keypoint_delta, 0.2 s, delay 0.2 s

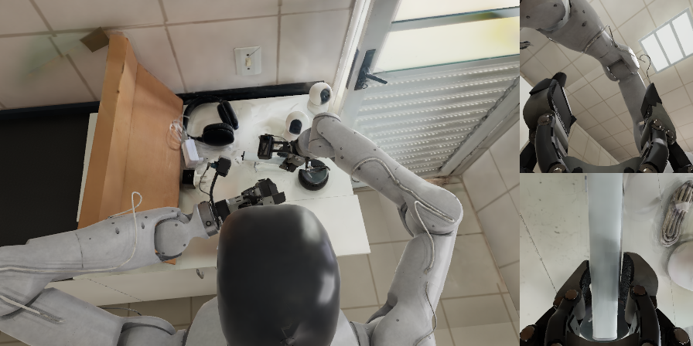R 56 1021 538, -41 90 16, 16 -10 98, 32. L 27 745 315, 94 -7 34, 14 -83 -54, 75. Camera 1107, -2 90 44, 100 2 0

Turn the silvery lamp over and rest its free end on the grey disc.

R500515501504497531493503468 L500500500500496498499503503
